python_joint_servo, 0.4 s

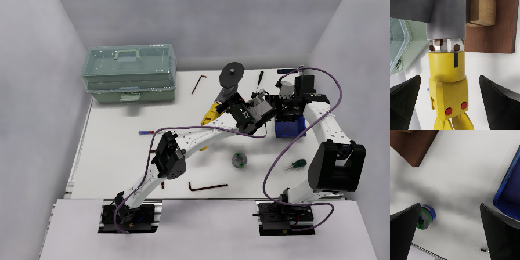R joints -6 89 69 -42 -25 -4, 347 -268 142, 47 38 -80, 16 -93 -34, 81. L joints -63 137 137 -66 -53 -5, 347 -81 185, 82 15 -55, -36 -62 -70, 81. Camera -167 25 946, 50 2 -87, -1 -100 -2
right.servo_j([-0.105, 1.548, 1.202, -0.734, -0.443, -0.063])
right.gripper.move(0.081)
left.servo_j([-1.107, 2.395, 2.396, -1.153, -0.924, -0.079])
left.gripper.move(0.081)

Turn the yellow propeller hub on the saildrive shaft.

left.servo_j([-1.106, 2.437, 2.460, -1.195, -0.976, -0.054])
